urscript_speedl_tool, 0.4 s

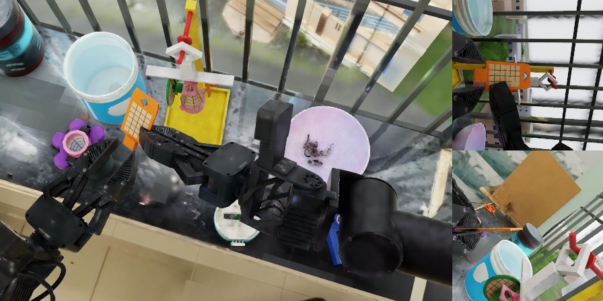R -113 698 232, -85 23 47, 50 62 60, 3. L -156 724 216, 61 0 79, 79 -3 -61, 32. Camera 891, 0 96 29, 100 0 0

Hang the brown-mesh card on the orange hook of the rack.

speedl(in_tool([0.000, 0.000, 0.000, 0.00, 0.00, 0.00]), a=5) # right
rq_move(255) # right
speedl(in_tool([0.001, 0.000, -0.072, 0.00, 0.00, 0.00]), a=5) # left
rq_move(172) # left
